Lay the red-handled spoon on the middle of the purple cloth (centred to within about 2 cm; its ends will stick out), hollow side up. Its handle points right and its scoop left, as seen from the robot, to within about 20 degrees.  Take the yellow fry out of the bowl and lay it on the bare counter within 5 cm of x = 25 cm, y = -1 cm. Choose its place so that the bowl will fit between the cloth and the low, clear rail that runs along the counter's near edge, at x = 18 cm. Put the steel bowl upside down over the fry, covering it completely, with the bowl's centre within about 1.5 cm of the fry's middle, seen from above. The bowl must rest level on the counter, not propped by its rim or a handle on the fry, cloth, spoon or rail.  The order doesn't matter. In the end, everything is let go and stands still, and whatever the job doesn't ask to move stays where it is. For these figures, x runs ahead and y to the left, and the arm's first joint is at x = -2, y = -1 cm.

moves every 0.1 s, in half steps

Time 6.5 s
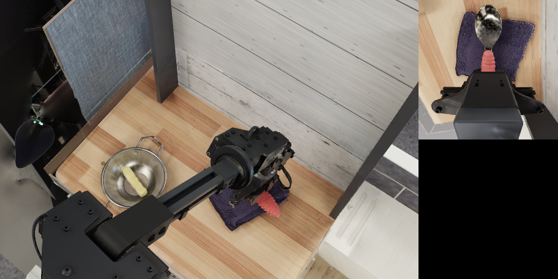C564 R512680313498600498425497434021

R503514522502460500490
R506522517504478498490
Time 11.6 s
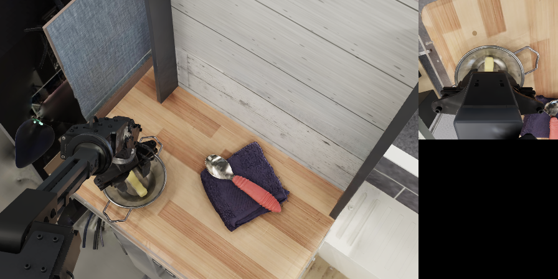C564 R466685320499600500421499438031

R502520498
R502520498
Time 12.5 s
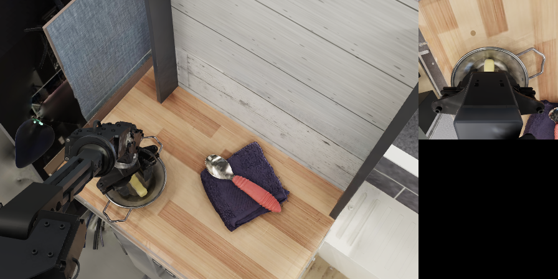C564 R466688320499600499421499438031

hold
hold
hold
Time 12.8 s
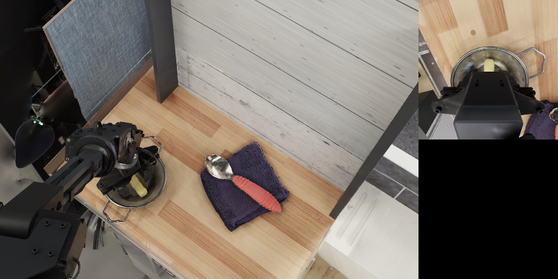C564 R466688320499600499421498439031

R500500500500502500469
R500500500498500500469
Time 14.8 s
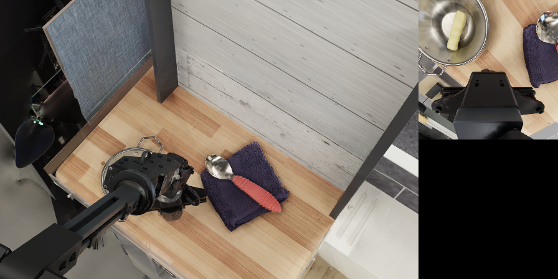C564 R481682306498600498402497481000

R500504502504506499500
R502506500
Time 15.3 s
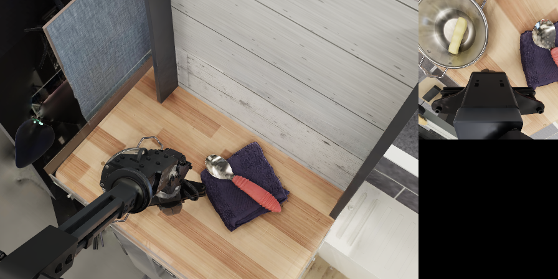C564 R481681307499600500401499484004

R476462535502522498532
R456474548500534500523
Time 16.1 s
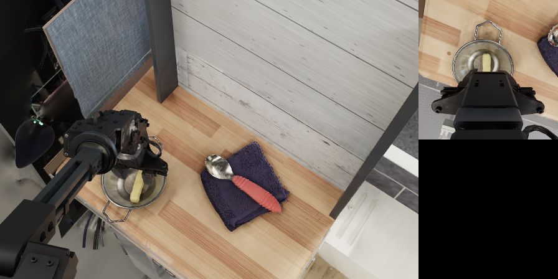C564 R468678319498600500403497524031

R498496502
R497496504
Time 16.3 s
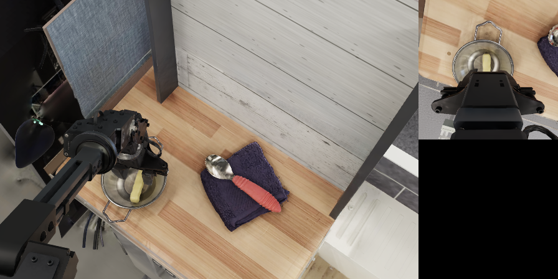C564 R468678319498600500403498524031

R497496504
R498498502
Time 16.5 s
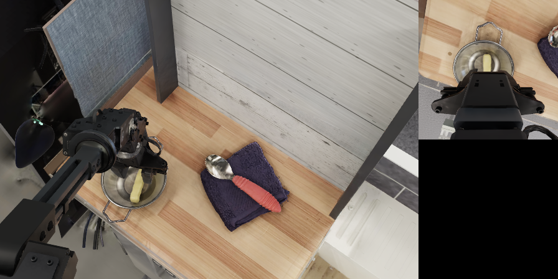C564 R467678319498600500403498524031

hold
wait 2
R496518499
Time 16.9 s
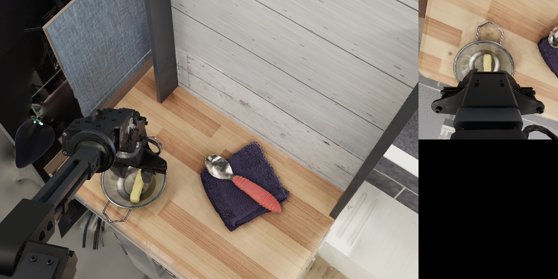C564 R467678319498600500403498523031

R494532497500502502500
R493536495
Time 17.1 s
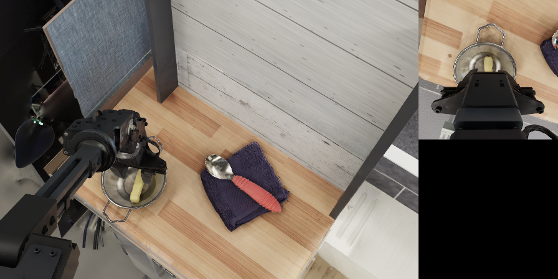C564 R467681320498600501403498523031

R493532495500504502500
R495526493
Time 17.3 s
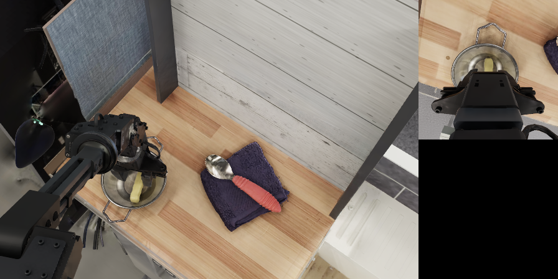C564 R467683320498600501403498524031

R495522495
R495520495
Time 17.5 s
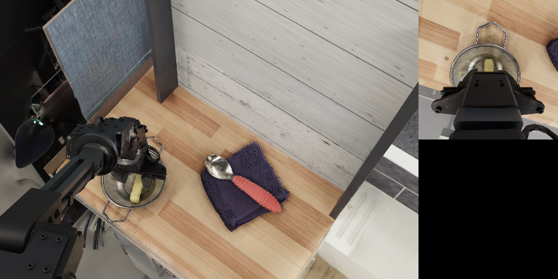C564 R467685320498600501403498524031

R496518497500502502500
R498518496
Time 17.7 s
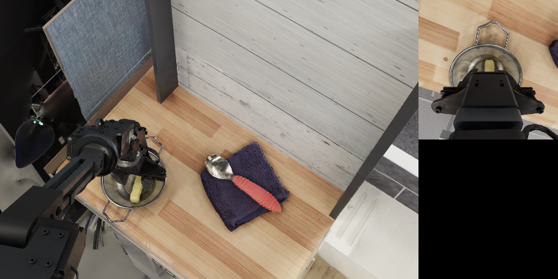C564 R466686320498600501403498524031

R498520496
R497516494
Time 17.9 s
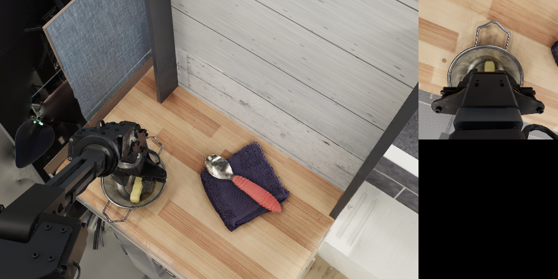C564 R466688320498600500403498524031

R497508494
R498504496
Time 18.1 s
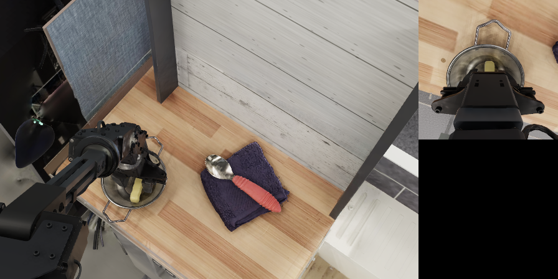C564 R466688320498600500403498524031

R498504498
R498504498
R498502496
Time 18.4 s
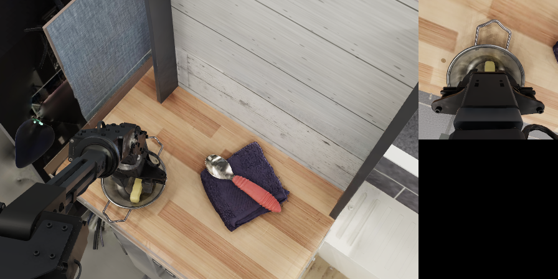C564 R466688319498600500403498525031

R498502496
hold
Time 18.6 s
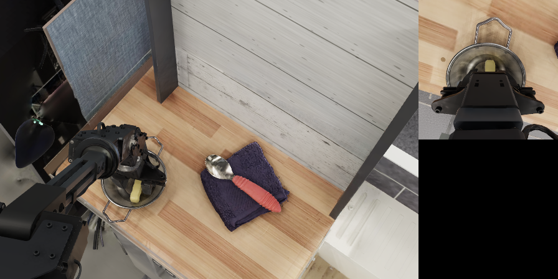C564 R466689319497600500403497525031

hold
hold
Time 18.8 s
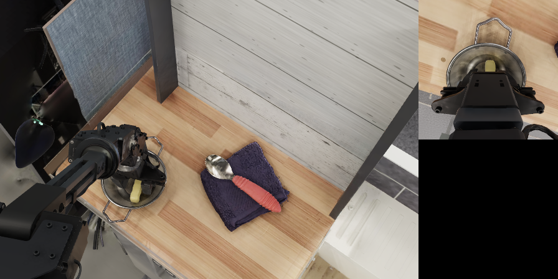C564 R466689319497600500403497525031

R500500500500502500469
R500500500500502500469
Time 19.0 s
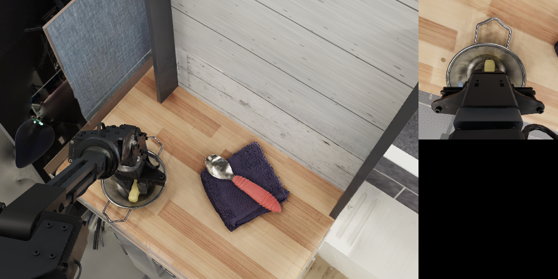C564 R466689319497600500403497526016

R500500500500500500482
R500500500500500500488
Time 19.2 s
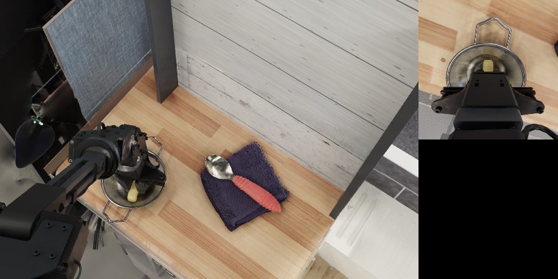C564 R466689319497600500403497526013

R500500500500500500488
R500500500500500500488
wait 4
R506464503500498498490
R513428504501496496490
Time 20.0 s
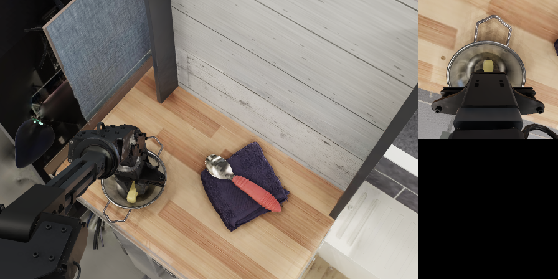C564 R466686318497600498403497526013

R525400491504486499490
R538386481506476501490
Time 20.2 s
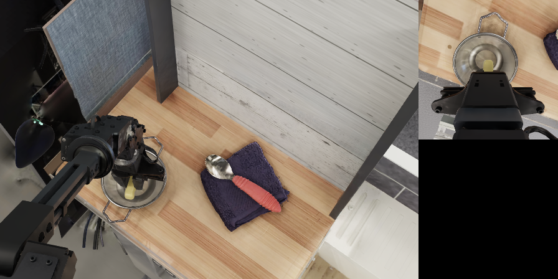C564 R467677316497600498402497518013

R559438460506466499490
R576494446506458499490
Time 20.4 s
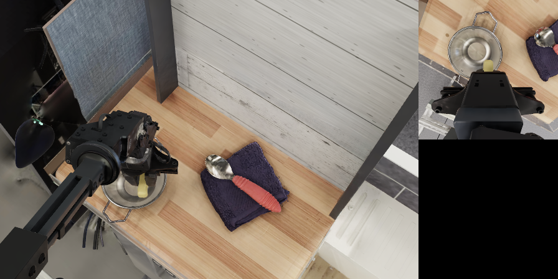C564 R473671313498600501400498501013

R566552447500466500490
R549586455496480501490
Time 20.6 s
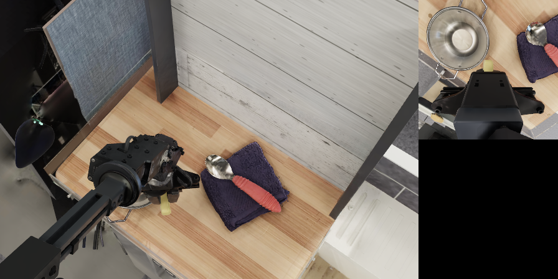C564 R480677309499600502401499489013

R524578471494490501490
R511560478494496503490
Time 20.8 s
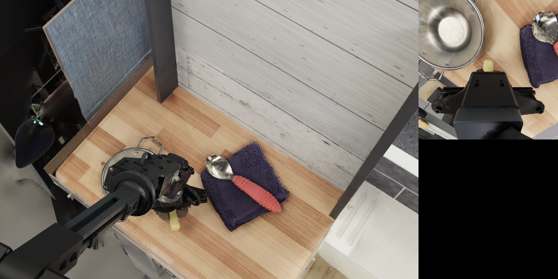C564 R482684306498600500401498486013

R505538491
R503528494
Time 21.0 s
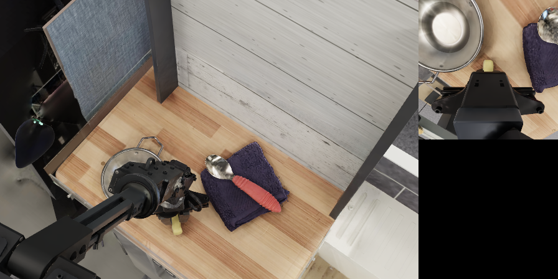C564 R482688306498600500401498485013

R503514496
R502506498
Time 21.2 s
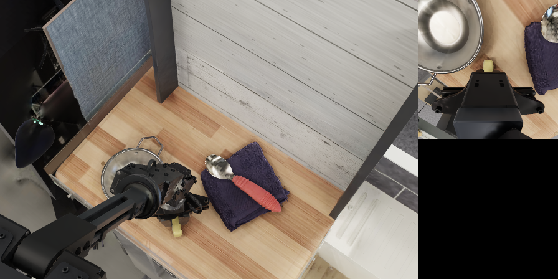C564 R482689305498600499401498485013

hold
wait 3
R502500500500500500540
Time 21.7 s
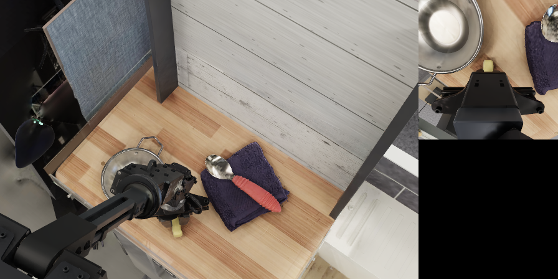C564 R482689305498600499401498485017

R502500500500500500540
R502500500500500500535
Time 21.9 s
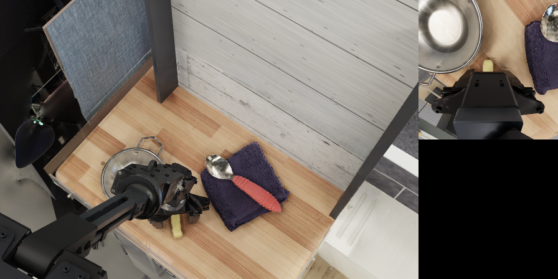C564 R482689305498600499401497485046

R500500500500500500515
hold
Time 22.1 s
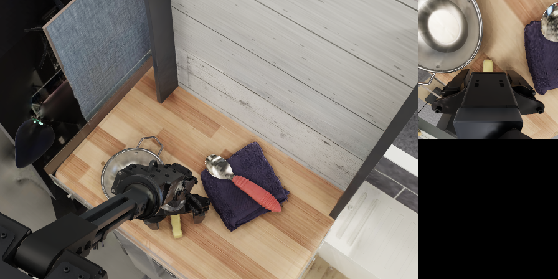C564 R482689305498600499401497485055

hold
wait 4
R502468502499500496500
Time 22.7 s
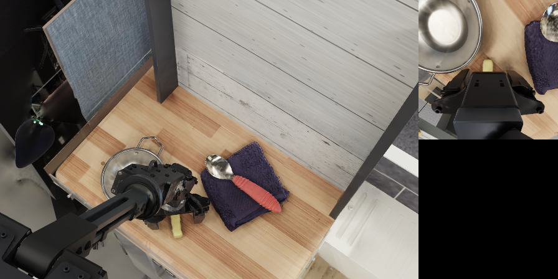C564 R482689305497600499401497485055

R504434503501502492500
R505422491501516474500
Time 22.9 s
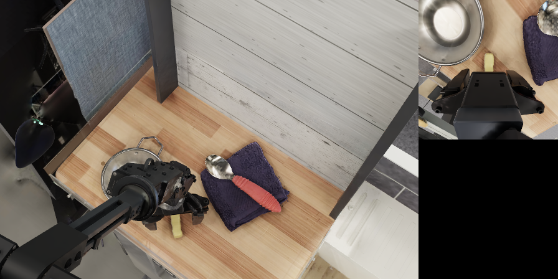C564 R483683304501600497400501490055

R507426479502528455500
R508434481511528448500
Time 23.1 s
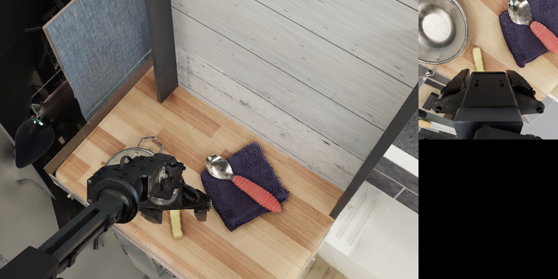C564 R485676303518598499402518503055

R506438485517526447500
R507440493528526450500
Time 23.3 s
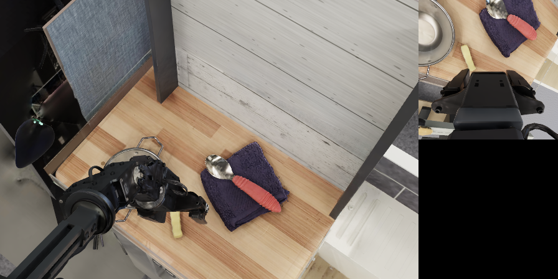C564 R486670301535594503408534517055

R506444499536522451500
R499452508545516458500
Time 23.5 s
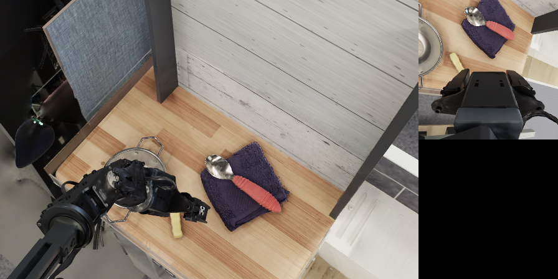C564 R487666301551586511417545532055

R492458515552510463500
R482468520555502473500
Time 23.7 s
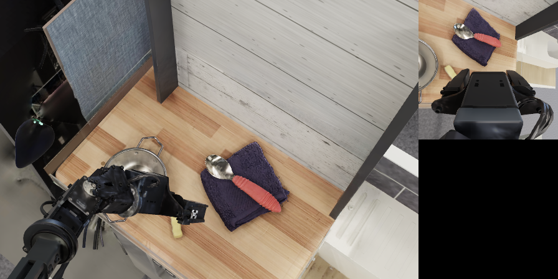C564 R487662303562575522425548545055

R473478524554494481500
R461492525551486491500
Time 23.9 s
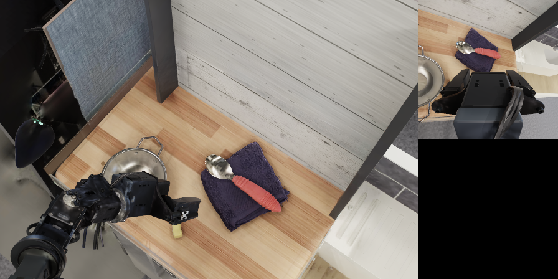C564 R485660305566566536428543554055

R449506527548480500500
R436526518538474513500
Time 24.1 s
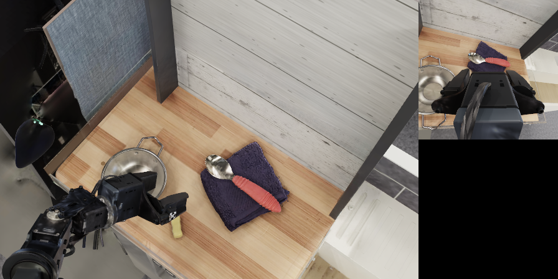C564 R480661308563559551424532557055

R425540514529468520500
R419554496518468528500
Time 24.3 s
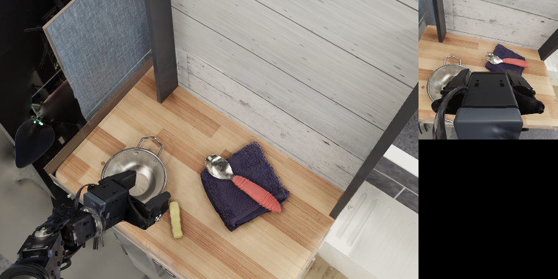C564 R473665309552557563417518553055

R413560485511466535500
R426556477502472532500
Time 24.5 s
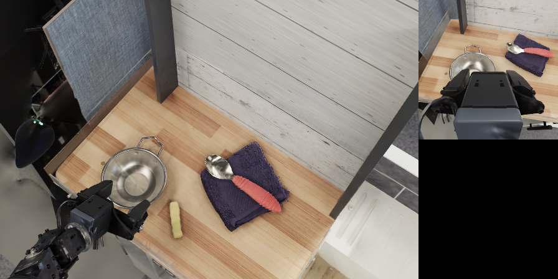C564 R465671308538560570411505545055

R442546475495478525500
R468526484496486513500
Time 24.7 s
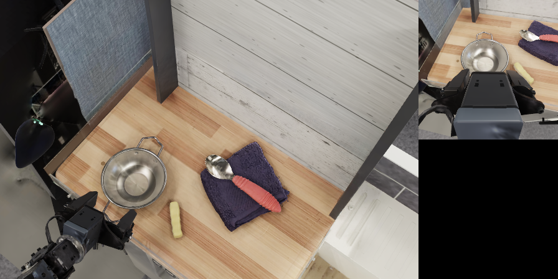C564 R461674306530563571408499540055

R487510494496492502500
R496500499
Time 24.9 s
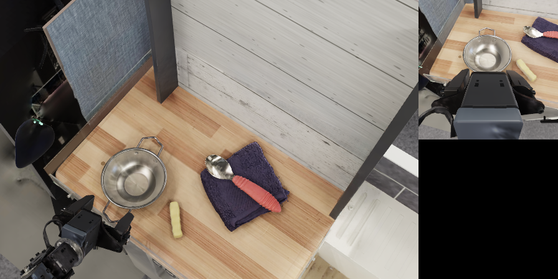C564 R460675306528564571408498538055

R496500499
R496500501
